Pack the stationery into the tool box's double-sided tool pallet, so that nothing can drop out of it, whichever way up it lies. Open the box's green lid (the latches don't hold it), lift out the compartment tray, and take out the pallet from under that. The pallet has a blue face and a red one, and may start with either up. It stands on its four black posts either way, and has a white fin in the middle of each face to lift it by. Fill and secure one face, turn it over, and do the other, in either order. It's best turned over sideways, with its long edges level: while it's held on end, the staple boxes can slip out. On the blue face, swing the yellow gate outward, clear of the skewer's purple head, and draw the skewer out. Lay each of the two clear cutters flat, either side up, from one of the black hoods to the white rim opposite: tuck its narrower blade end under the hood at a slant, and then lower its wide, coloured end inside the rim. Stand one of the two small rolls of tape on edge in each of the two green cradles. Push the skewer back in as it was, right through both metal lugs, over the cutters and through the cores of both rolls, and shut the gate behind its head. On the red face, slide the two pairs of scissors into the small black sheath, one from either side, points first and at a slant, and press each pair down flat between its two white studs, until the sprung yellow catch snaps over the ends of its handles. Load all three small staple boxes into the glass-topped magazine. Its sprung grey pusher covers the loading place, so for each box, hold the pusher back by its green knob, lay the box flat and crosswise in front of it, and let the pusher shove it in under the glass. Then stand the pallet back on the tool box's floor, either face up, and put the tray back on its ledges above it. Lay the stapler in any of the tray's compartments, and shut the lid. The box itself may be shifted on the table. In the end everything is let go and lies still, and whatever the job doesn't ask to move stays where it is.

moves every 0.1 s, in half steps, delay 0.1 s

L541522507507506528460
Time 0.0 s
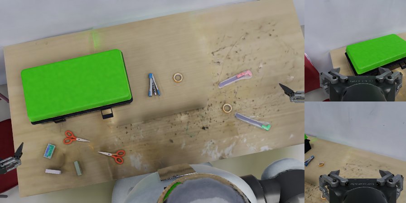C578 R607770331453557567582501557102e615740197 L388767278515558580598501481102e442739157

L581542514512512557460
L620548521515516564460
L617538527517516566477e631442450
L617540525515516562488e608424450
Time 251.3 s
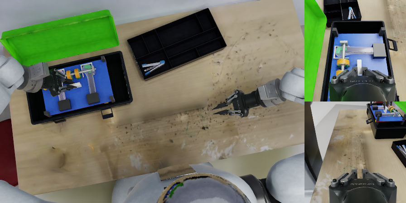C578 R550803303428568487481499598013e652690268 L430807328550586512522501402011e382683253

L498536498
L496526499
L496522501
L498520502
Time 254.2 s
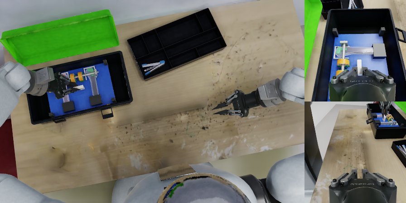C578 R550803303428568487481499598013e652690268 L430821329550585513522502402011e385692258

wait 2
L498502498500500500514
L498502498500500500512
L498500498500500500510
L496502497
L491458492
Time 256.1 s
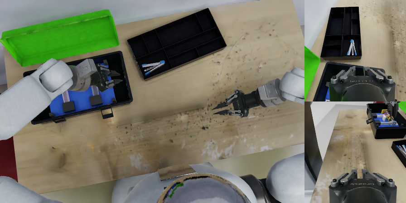C578 R550803303428568487481499598013e652690268 L474799334556579524537502407021e385693257

L590522551
L573532570
L564536574
L563538578
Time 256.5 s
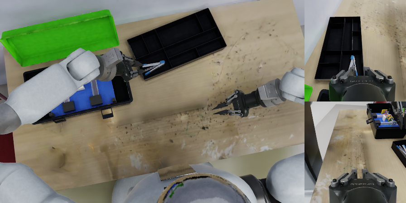C578 R550803303428568487481499598013e652690268 L491802343559577524536501407021e393701268

L563538580e579546561
L561540578e584546556
L561540578
L552536570
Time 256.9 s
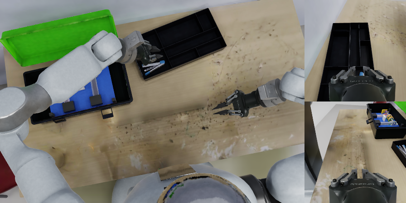C578 R550803303428568487481499598013e652690268 L507807358559577524536501407021e410709282

L544530563
L522526545
L513522531
L502516513
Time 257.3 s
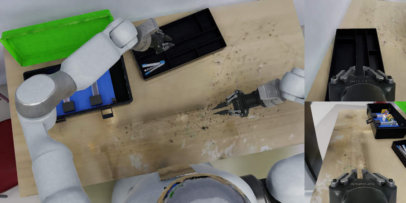C578 R550803303428568487481499598013e652690268 L518812371559577524537501407021e426713290

L498510502
L495508495
L495508495
L497508495
L497508495
L497508493
L497508493
L497508493
L497508493
L497508493
L497508493
L497508493
L497508493
L497506495
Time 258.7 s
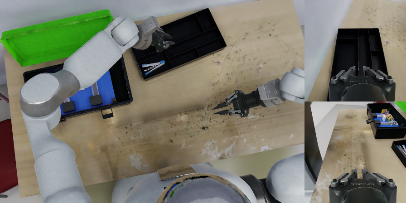C578 R550803303428568487481499598013e652690268 L519813373558578524537501407021e428714291

L498504498
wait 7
L506522503500500500508
L509540504500500500508
L509546504500500500506
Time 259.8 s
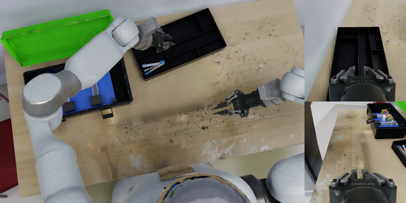C578 R550803303428568487481499598013e652690268 L519816373558578524537501407025e430715291

L503536507
L501522508
L501518506
L503516505
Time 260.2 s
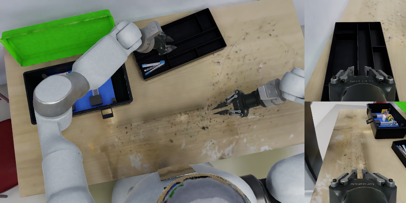C578 R550803303428568487481499598013e652690268 L520822373558578524537501407029e435718292

L504516503e513518494
L504512503e511518494
L505508505
L503506507
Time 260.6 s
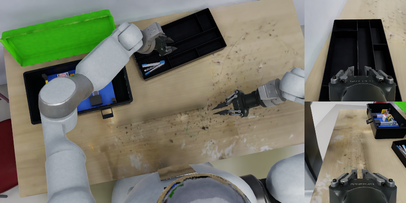C578 R550803303428568487481499598013e652690268 L521826373558578524537501407029e437721291

L503508505
L503508505
L504504503
hold
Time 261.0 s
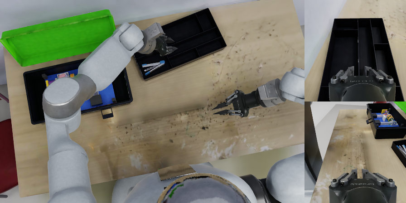C578 R550803303428568487481499598013e652690268 L522828374558578524537501407029e439722291

hold
hold
L500498502500500500470
L500498500500500500470
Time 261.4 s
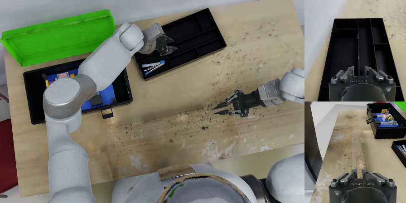C578 R550803303428568487481499598013e652690268 L522828374558578524537501407024e440723291

L500498500500500500481
hold
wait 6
L498456489
L496412475
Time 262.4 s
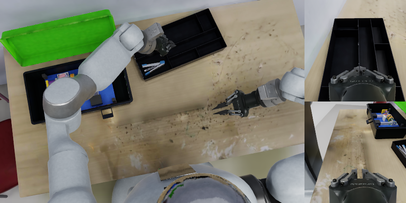C578 R550803303428568487481499598013e652690268 L521827373557579524537501407002e437722290

L500398445502504498498
L512412413503508496498
L512432386499510496498e411488452
L508430390501508496498e418490449
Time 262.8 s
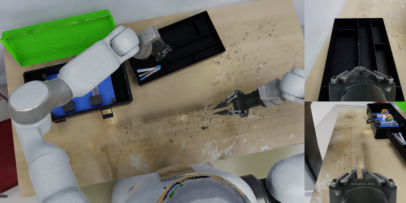C578 R550803303428568487481499598013e652690268 L517812361556579523537501407002e419715286

L482438409501506496498
L450454416501508496498
L415474444500508498498
L402488458500508498498
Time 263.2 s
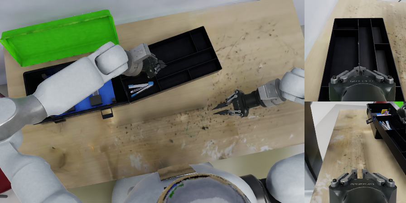C578 R550803303428568487481499598013e652690268 L509802344558579521533501406002e403711274

L398492470502508498498
L392496470502506500498
L394496469500506500498
L394494469500508500498
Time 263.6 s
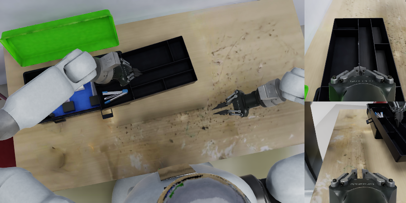C578 R550803303428568487481499598013e652690268 L487802337559579518528501404002e391704262

L392496470500508500498e461488434
L389496474502506500498e467494433
L390498478502504498498
L388498480
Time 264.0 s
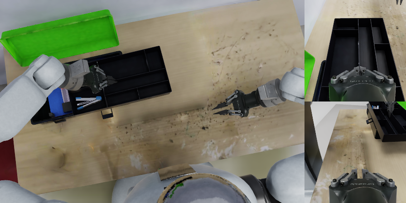C578 R550803303428568487481499598013e652690268 L464801330560579514522501402002e383700250

L384502491
L380506499
L393506507e496508479
L403506507e499514484
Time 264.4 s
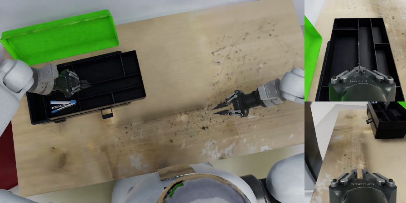C578 R550803303428568487481499598013e652690268 L442802327561578514521501402002e380697243

L434502506
L452500506
L479500504
L491498504
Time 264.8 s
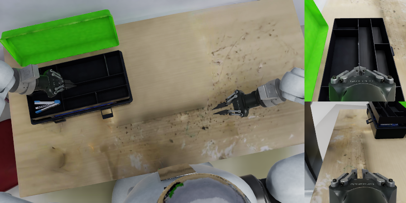C578 R550803303428568487481499598013e652690268 L431802327560578514521501402002e379699240

L499498504
L501498504
L502496502
L502496502
L502496502
L501498504
L501498504
L501498504
L502496502
L502496502
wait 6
L498504502500502502498
L495508503
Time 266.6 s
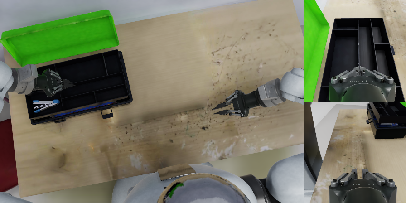C578 R550803303428568487481499598013e652690268 L429802328560578515522501402002e379699240

L493510505499500504498
L491508503
L494506501
L498504502
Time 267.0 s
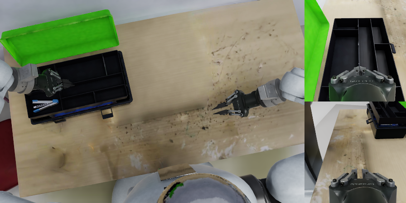C578 R550803303428568487481499598013e652690268 L429803328559579514521501402002e380699241

hold
hold
hold
L498504502
L498508502
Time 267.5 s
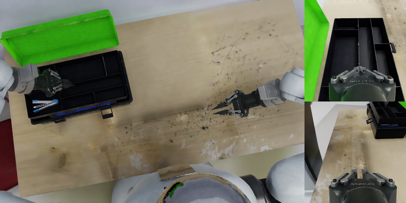C578 R550803303428568487481499598013e652690268 L428804328559580514521501402002e380699241

L498512500
L498514498
L501514496
L500512498
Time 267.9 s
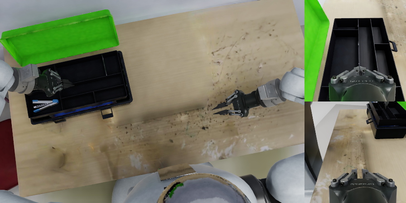C578 R550803303428568487481499598013e652690268 L428806329559580514521501402002e380700242

L500512498
L498514498
L500514498
L500514498
